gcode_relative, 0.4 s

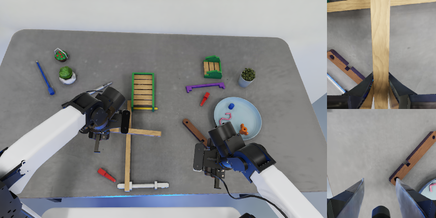R 216 -202 136, 27 11 -96, 96 -12 26, 38. L 315 149 123, 24 11 -96, -97 5 -24, 16. Camera 3 -1 842, 48 -7 -88, -1 -100 8

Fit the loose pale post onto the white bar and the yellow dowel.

T1 G91 G1 X-33.1 Y11.0 Z1.3 A-8.6 B-2.8 C14.4 S37.7
T2 G91 G1 X6.9 Y-25.3 Z8.7 A3.7 B-0.1 C-15.3 S0.0
